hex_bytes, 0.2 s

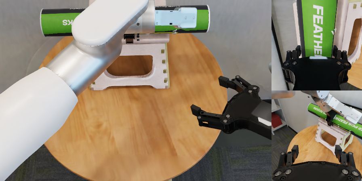R 128 482 263, -66 42 63, 69 1 72, 70. L -20 613 551, -2 77 64, 2 64 -77, 69. Camera 859, 0 87 50, 100 1 0

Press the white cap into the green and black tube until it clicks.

8038037F47F67F27FB00080D8027D67F67FD7FF000
